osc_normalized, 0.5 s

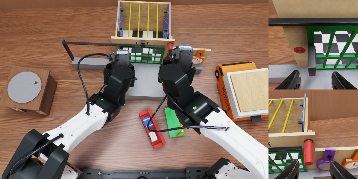R 367 -104 237, 91 -9 -39, -11 -99 -2, 39. L 393 70 147, 88 -8 -47, -9 -100 0, 37. Camera 32 31 893, 33 0 -94, -2 -100 0

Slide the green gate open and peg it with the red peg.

[0.032, -0.001, -0.019, 0.004, 0.005, 0.003, 0.14, -0.002, 0.000, 0.002, 0.000, 0.000, 0.000, 0.22]
